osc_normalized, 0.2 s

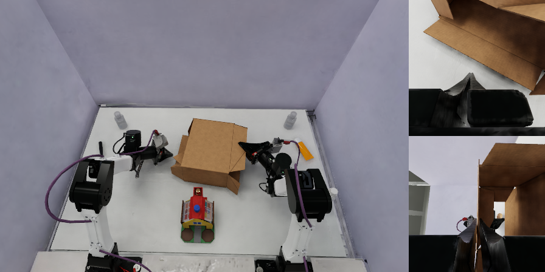R 449 -172 143, 83 56 3, 3 1 -100, 3. L 456 140 35, 37 -85 -37, -92 -39 -3, 0. Camera -86 -35 980, 56 2 -83, 2 -100 -1

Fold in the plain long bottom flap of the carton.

[-0.001, 0.001, -0.004, 0.000, 0.000, 0.000, 1.00, -0.009, -0.070, -0.002, 0.000, 0.000, 0.000, 0.99]
